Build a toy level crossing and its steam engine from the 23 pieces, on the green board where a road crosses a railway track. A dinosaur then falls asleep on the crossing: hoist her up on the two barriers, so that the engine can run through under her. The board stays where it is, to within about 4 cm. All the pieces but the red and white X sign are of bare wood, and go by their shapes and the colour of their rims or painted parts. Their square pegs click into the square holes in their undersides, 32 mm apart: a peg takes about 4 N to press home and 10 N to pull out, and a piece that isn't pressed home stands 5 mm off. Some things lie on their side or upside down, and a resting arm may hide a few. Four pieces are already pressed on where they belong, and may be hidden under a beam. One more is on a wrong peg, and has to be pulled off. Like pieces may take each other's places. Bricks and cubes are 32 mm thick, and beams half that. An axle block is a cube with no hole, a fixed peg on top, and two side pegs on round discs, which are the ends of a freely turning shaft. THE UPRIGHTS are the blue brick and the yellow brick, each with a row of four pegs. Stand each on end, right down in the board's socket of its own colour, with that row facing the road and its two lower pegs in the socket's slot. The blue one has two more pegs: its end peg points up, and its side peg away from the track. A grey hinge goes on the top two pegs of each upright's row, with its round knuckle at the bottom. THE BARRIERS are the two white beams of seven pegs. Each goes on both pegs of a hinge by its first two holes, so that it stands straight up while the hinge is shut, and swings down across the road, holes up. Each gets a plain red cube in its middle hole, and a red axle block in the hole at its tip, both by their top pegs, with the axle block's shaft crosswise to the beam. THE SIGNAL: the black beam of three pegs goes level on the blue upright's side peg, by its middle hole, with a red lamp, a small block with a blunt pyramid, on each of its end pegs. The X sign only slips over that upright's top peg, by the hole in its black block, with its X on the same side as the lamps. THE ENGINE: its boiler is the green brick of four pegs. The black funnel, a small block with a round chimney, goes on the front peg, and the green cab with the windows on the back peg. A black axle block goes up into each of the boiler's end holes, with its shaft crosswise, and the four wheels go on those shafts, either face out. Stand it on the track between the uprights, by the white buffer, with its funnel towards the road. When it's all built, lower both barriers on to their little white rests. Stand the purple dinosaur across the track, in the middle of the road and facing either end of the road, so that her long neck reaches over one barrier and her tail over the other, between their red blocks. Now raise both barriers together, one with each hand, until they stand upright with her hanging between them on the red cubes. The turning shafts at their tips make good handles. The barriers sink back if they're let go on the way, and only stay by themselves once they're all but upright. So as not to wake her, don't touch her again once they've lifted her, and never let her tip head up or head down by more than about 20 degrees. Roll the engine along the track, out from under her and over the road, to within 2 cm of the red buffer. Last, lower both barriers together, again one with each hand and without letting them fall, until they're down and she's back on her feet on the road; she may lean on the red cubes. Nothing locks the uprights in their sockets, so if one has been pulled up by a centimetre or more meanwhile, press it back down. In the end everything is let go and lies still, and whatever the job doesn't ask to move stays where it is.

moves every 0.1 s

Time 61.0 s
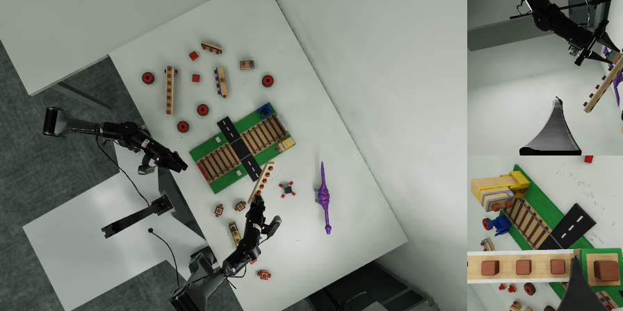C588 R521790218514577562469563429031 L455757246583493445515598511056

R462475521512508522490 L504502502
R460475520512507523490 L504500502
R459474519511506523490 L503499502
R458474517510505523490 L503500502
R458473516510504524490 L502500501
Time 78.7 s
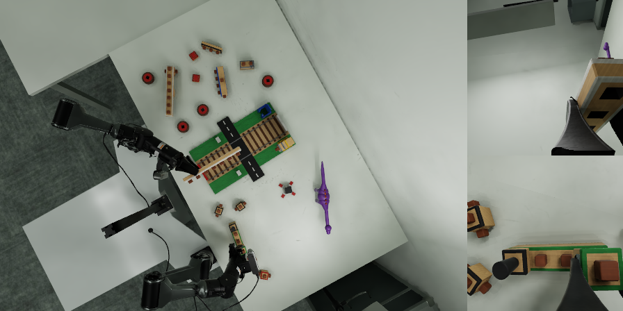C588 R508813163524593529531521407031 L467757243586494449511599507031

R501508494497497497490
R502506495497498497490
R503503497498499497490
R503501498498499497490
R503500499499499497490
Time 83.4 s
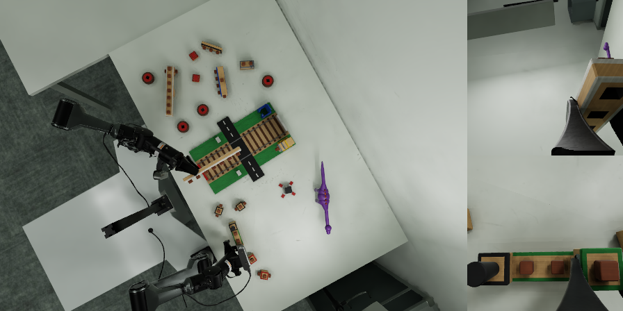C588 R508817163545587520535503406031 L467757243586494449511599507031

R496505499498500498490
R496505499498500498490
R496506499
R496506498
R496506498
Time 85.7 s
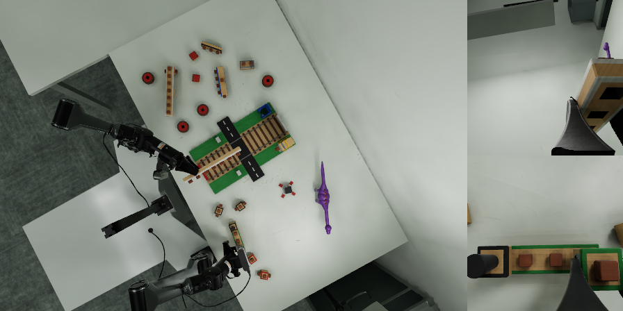C588 R507817162541589519535504406031 L467757243586494449511599507031

R505494501504499506490
R505494501504499507490
R505493501505499507490
R505494501505499507490
R505494501505499507490
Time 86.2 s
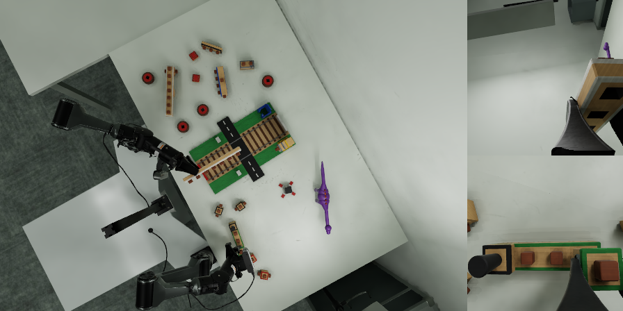C588 R507817161531592524534513407031 L467757243586494449511599507031

R505494501504499507490
R504494501503500504490
R504494501
R504494501
R505494501
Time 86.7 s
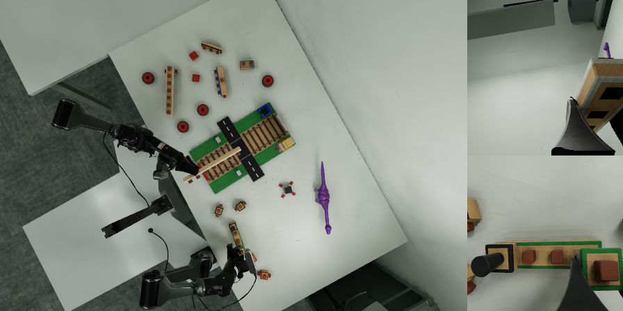C588 R507816161526593526533516407031 L467757243586494449511599507031

R505494501
R504496501
R502498501
hold
hold
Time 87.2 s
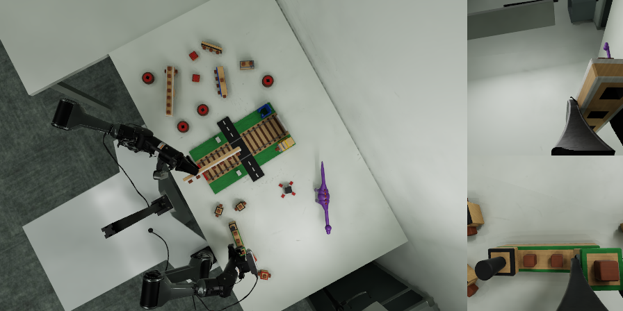C588 R509815161527593526533517407031 L467757243586494449511599507031

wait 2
R503503500
R506505500500499499490
R505504500
R505502500
R503504499
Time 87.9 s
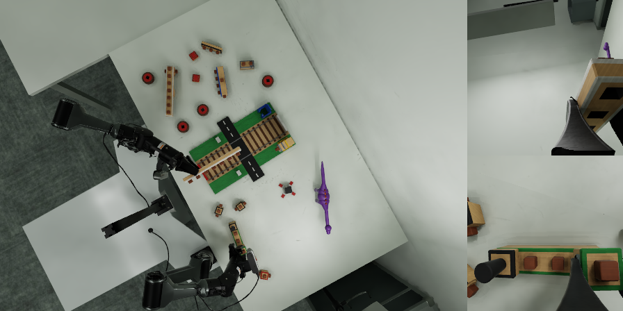C588 R509816162526593527534518408031 L467757243586494449511599507031

R501506499
R500507499
R499508499
R499506499
R499504499
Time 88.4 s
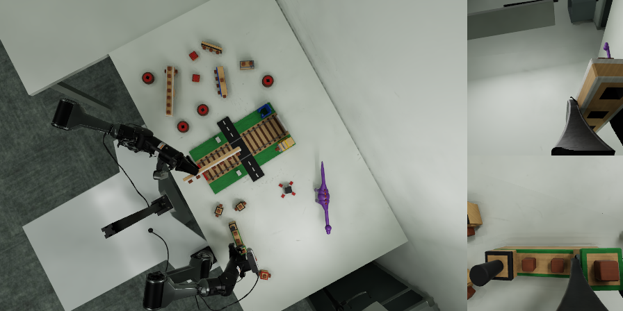C588 R509817162526593527534518408031 L467757243586494449511599507031

R498503499
R496504500499501501490
R495504500
R495504500
R494504500
R493504501
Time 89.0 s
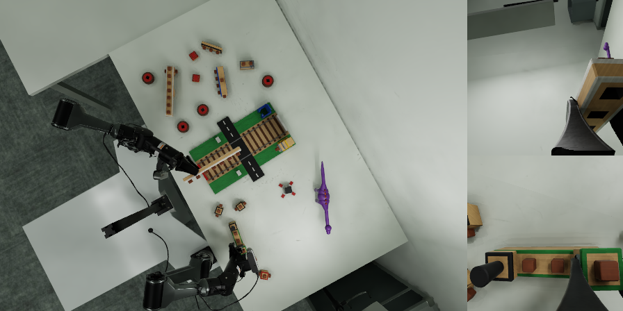C588 R509817162526593527533518407031 L467757243586494449511599507031

R492505501
R491505501
R491505500
R492505500
R494505499498500499490
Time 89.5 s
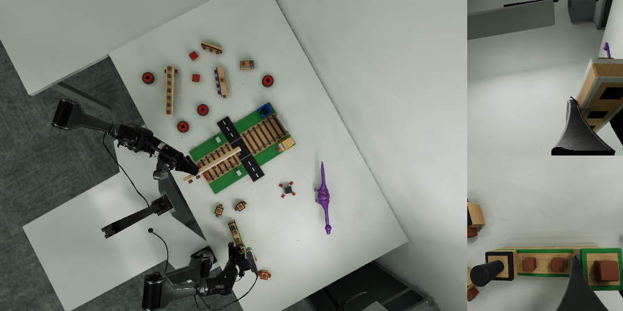C588 R509817163526593527533518407031 L467757243586494449511599507031

R495505498497500497490
R495505498497500496490
R495505498497500496490
R495505498497500496490
R495505498497500496490
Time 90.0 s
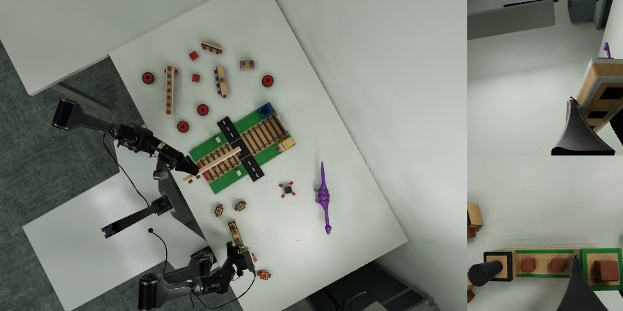C588 R508817163532591526534514407031 L467757243586494449511599507031

R496504499496500496490
R497504498496500496490
R498503498496500495490
R500502498497500494490
R501502498497501493490
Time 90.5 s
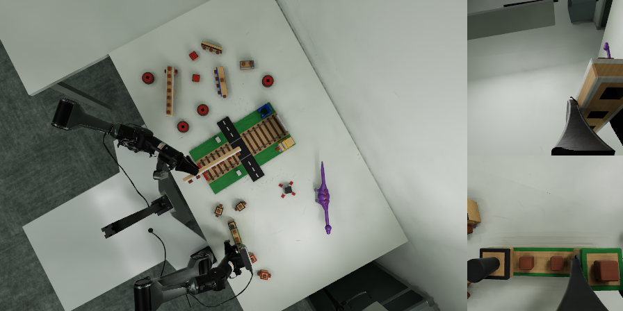C588 R507818164536590523535510407031 L467757243586494449511599507031

R501502497497501493490
R501502497497501493490
R501502498497500493490
R501502498497500493490
R501501498497501493490
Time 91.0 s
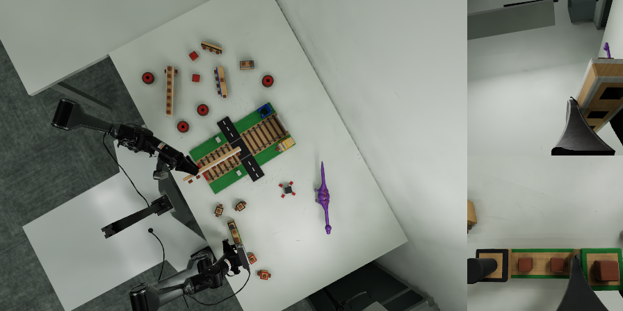C588 R506818164542588520535505407031 L467757243586494449511599507031

R502501498497501494490
R502501497497501494490
R502501497498500495490
R502501498499500496490
R502501498499500497490
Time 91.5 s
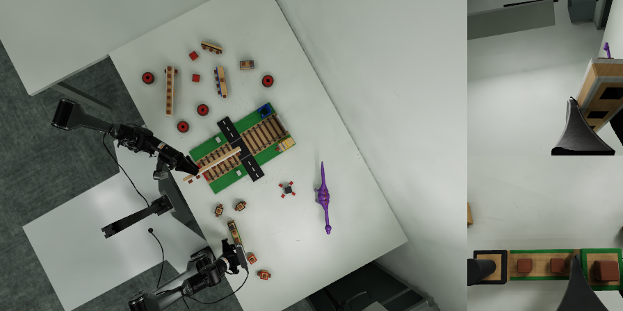C588 R506818163546587518535501406031 L467757243586494449511599507031

R502501498
R501501498
hold
hold
hold
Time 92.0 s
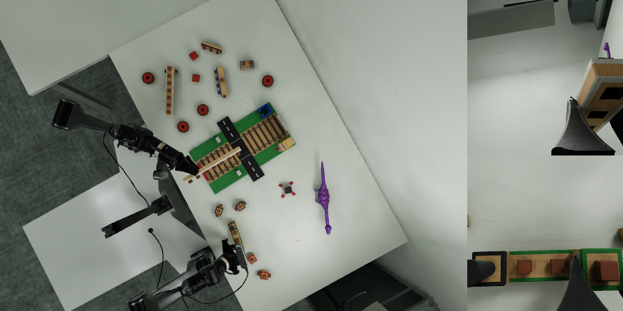C588 R507818163548586517535500406031 L467757243586494449511599507031

R498503500500500501490
R497506499500500502490
R496507499
R495509499499499503490
R493511499499500505490
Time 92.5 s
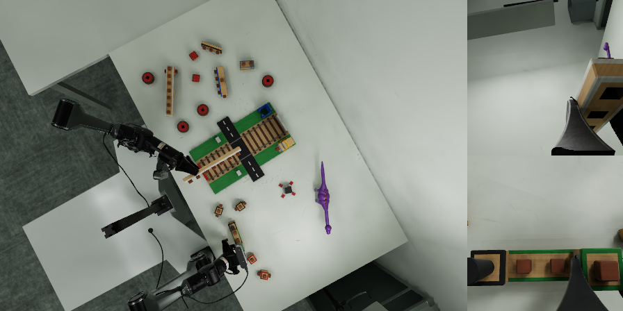C588 R507819163548586518535499406031 L467757243586494449511599507031

R493511499499500505490
R493510499499500505490
R492510499499500505490
R492510499499500505490
R492510499499501505490
R493510499499501505490
R493510499499501505490
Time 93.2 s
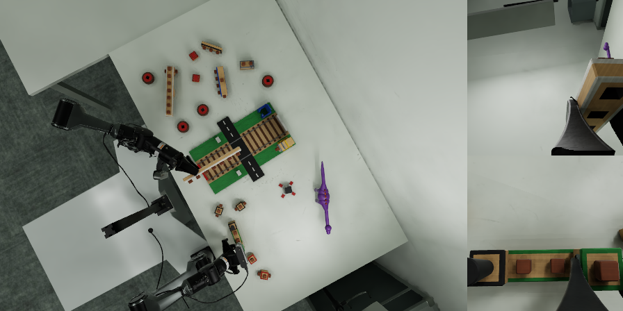C588 R507819163548586517535499406031 L467757243586494449511599507031

R493510498500500505490
R492510498500500505490
R492510499499500505490
R492510499499500505490
R492510499499501505490
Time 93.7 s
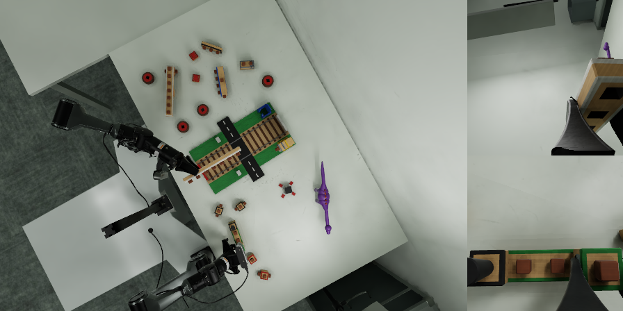C588 R507819163548586517535499406031 L467757243586494449511599507031

R492510499499500505490
R492510498499500505490
R492510498499500505490
R493505499500500504490
R495500500500500503490
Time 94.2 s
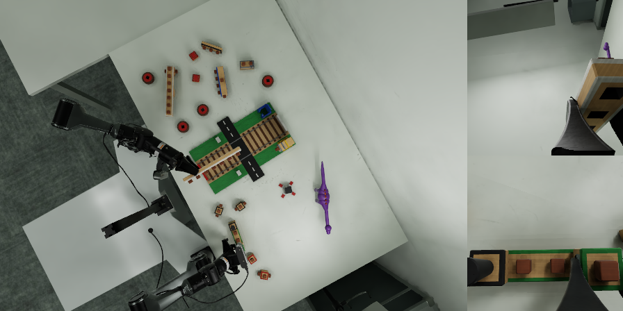C588 R507819163548586518535499406031 L467757243586494449511599507031

R496496500
R498492500500500502490
R498494501
R498496501
R500496501
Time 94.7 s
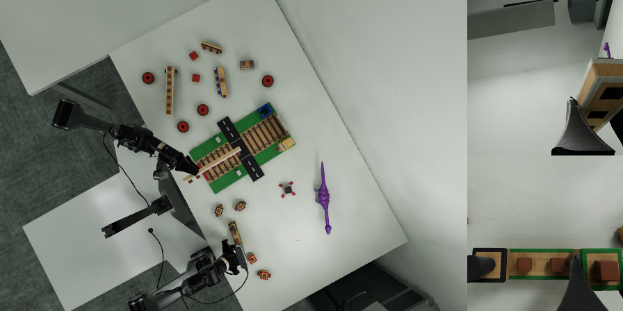C588 R507818163547587517535499407031 L467757243586494449511599507031

R500496501
R500496502
R500496502
R500497502
R501497502
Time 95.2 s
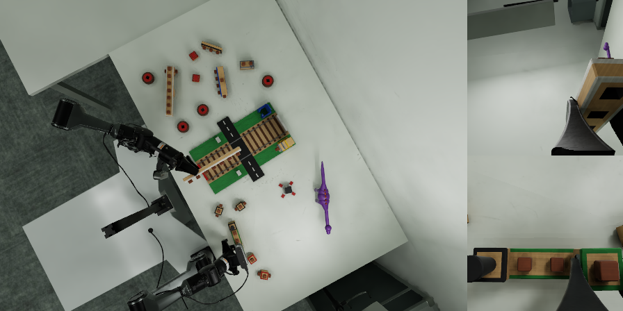C588 R507818162546587517536499407031 L467757243586494449511599507031

R501498501
hold
hold
hold
hold
hold
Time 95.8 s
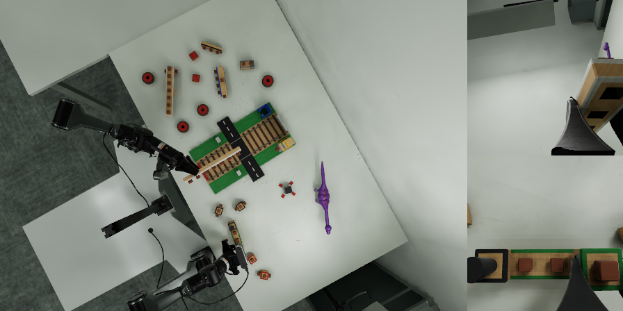C588 R507817163546587518535500406031 L467757243586494449511599507031

R500502500
R501505500
R499507500
R498510500
R496512499499500502490
R495513499499500503490
